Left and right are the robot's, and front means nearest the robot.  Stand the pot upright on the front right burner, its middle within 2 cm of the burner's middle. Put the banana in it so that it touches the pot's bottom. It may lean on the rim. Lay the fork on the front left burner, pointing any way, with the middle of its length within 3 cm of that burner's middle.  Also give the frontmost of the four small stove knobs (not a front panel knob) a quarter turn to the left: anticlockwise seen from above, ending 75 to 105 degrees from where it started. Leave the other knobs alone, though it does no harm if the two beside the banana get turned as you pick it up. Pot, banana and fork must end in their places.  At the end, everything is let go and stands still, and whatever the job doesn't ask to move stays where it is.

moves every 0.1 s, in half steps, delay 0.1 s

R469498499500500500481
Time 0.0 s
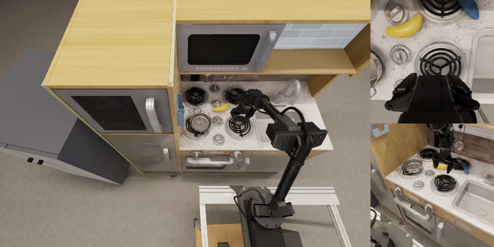C565 R558671338496600502400496500051

R442496498499500497481
R433496497499498497490
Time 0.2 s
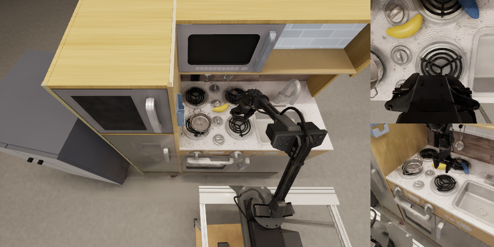C565 R556671338496600502400496502038

R425496495499494497500
R423496498
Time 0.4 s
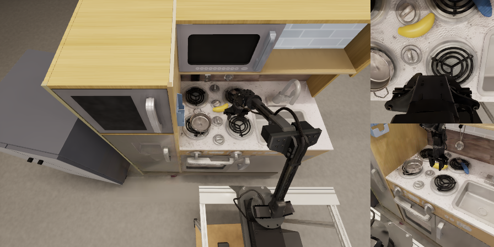C565 R550671338496600502400496503033

R423498498498494496500
R442502494495494497500
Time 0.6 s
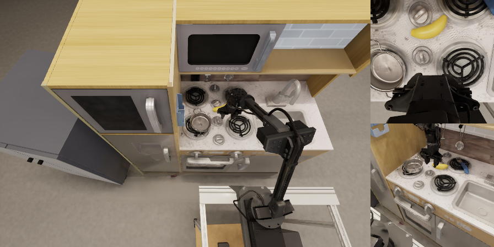C565 R543670339497600503400496503033

R451508495498496496500
R457510494
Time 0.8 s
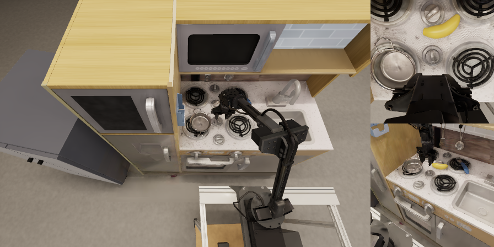C565 R537670338497600503400497502033

R458508495498496496500
R466506494498496496500
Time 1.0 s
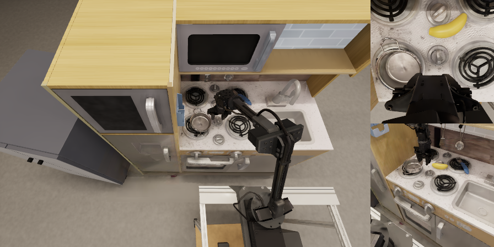C565 R533671338498600503400497502033

R474506495
R482506495
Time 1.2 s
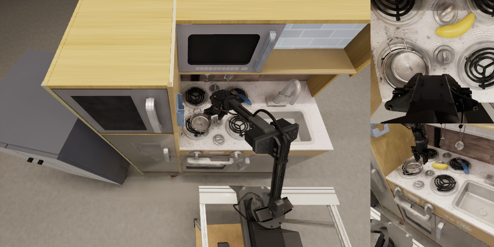C565 R530671338498600503400498502033

R493510496
R499512497
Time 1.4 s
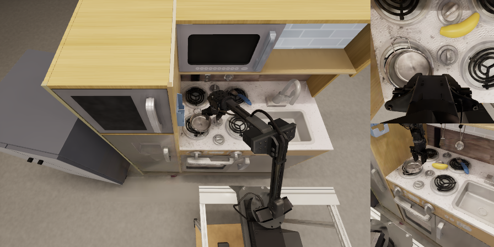C565 R528672338498600503400498501033

R502516497
R503518495
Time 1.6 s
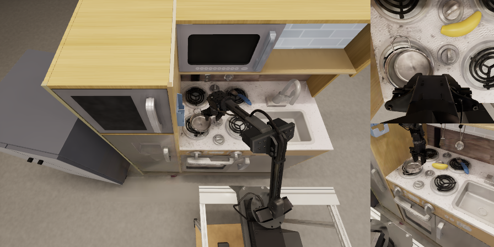C565 R528673338498600502400498501033

R502518497
R504512498
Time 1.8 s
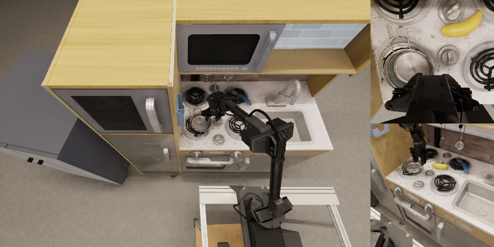C565 R528674338498600502400498501033

R504508498
R503504499
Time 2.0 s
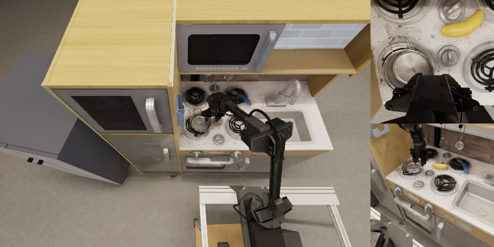C565 R528675338498600502400498501033

R503504499
R504502498
R502502497
hold
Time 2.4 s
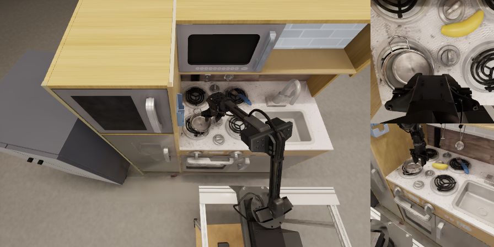C565 R528675338499600502400499501033

hold
hold
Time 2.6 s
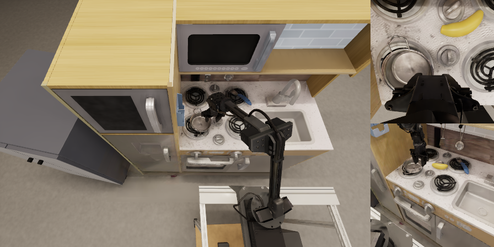C565 R528675338499600502400499501033

R500516500
R497532501
R498536499
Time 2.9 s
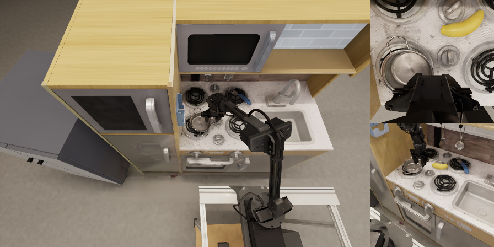C565 R528677338499600502400499501033

R499532497
R499518497498500499467
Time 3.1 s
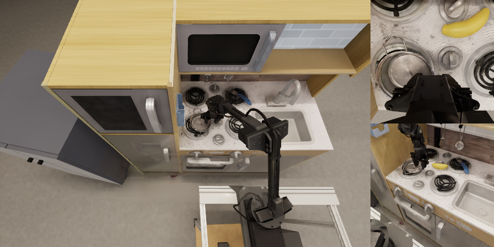C565 R528680338499600502400499501033

R501506498498500499467
R500500500500500500482
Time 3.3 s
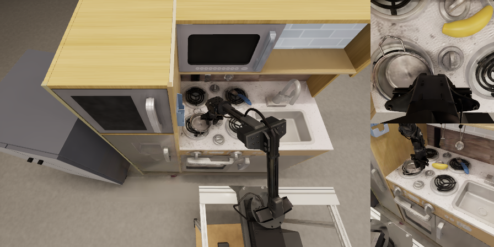C565 R528682337499600501400499501014

R498500499500500500491
R500500500500500500491
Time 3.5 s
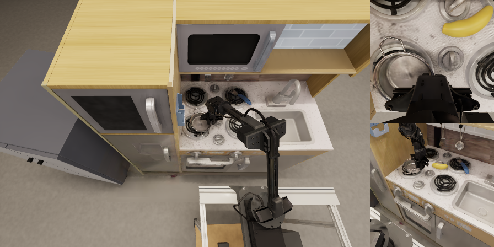C565 R528682337499600501400499501009

R500500500500500500491
R500454504
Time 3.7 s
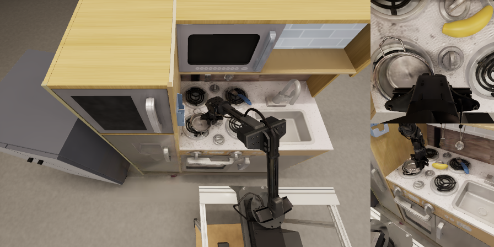C565 R528682337499600501400499501009

R497408508
R498428506
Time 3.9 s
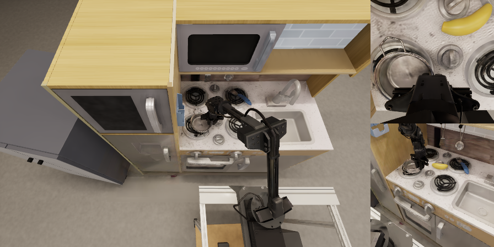C565 R529679336501600498400501501009

R498462511507500504492
R498484506
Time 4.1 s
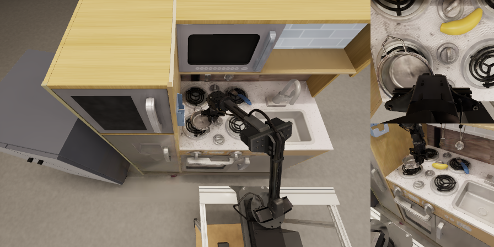C565 R528674337500600499400500501008

R498490503
R499490502
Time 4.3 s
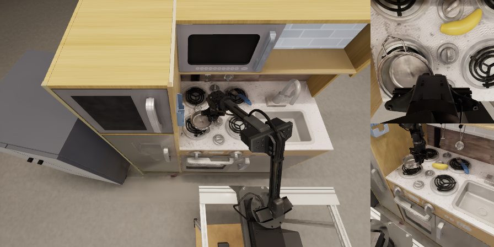C565 R528673337500600499400500501008

R500488504
R501492503
R501494503
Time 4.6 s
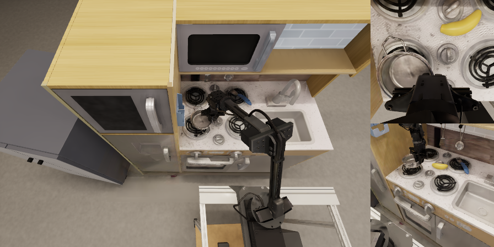C565 R528673337500600500400500501008

R500496500
hold
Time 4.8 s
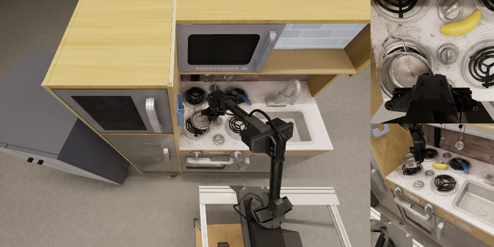C565 R528672337500600500400500501008

hold
hold
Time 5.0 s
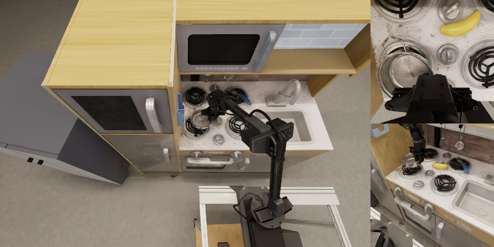C565 R528672338500600501400500501008

hold
R529506500
R560510498
R559508500501502503492
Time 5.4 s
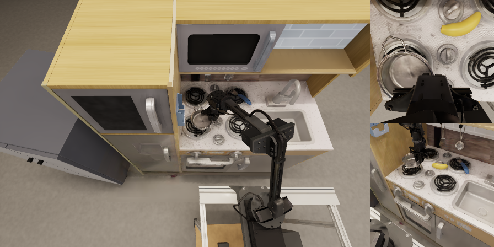C565 R530672337500600500400500498008

R569506504502506504492
R574504503501504506492
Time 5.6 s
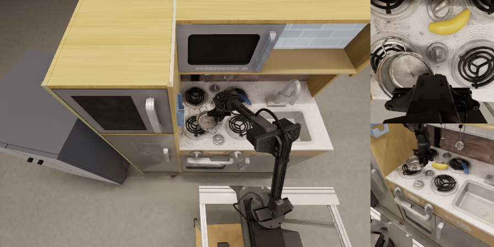C565 R536673337500600500400500498008

R575506501501506506492
R579506503502508504492
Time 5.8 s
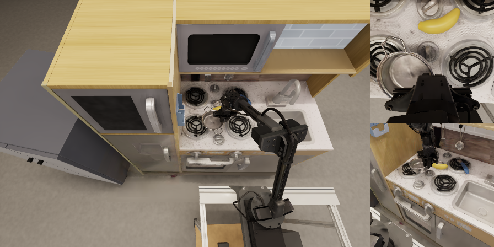C565 R542674336498600499400498497008

R583506501502506504492
R577506502502506504492
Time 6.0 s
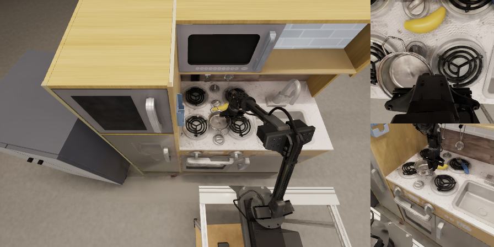C565 R549674336497600499400497497008

R577510499502508504492
R579512499502506504492
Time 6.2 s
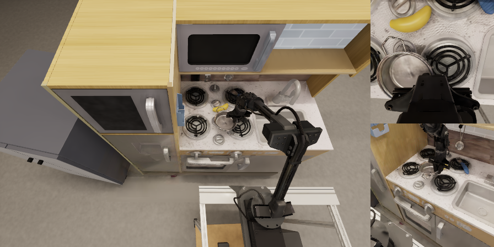C565 R556675336496600499400496497008

R576512496501508503492
R552510497501508503492
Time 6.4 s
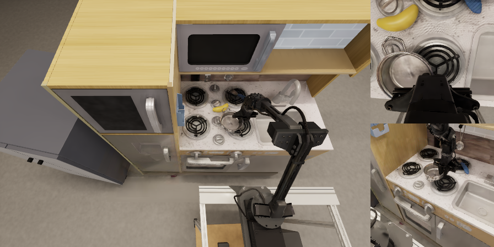C565 R563675336495600500400495497008

R540514500501506503492
R538518500
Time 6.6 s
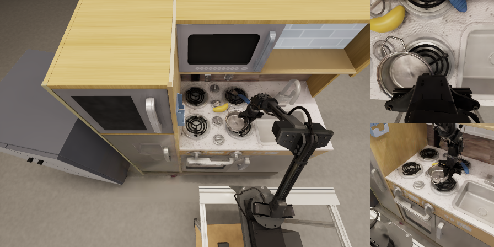C565 R567675336494600501400494498008

R538518500500504504492
R533518500498504503492
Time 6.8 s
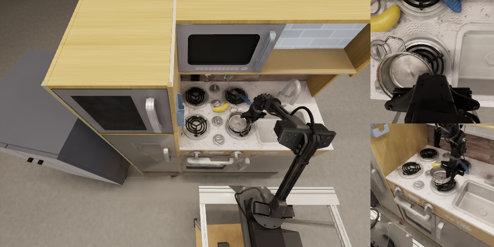C565 R570676336493600501400493498008

R528516501
R518512502
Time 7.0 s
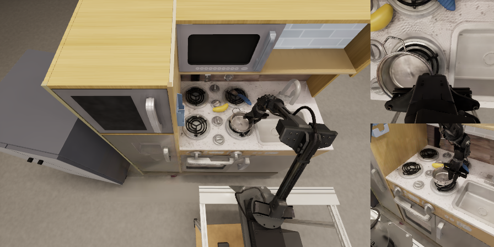C565 R573677336493600501400493499008

R508516498
R502520497
